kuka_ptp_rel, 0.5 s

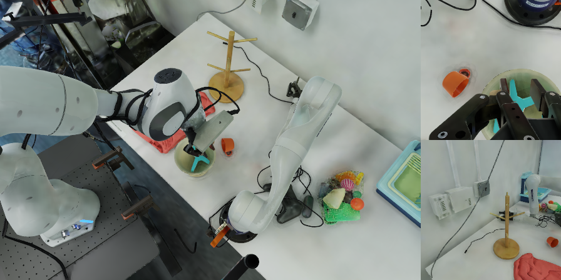R joints -3 -3 -7 -144 -35 145 -86, 475 -138 210, 9 -35 -93, -97 -22 -1, 32. Camera 296 -400 1093, 22 30 -93, 81 -58 0

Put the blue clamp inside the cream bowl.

PTP_REL {A1 -0.19, A2 -0.05, A3 0.20, A4 0.03, A5 0.08, A6 -0.06, A7 -0.11}
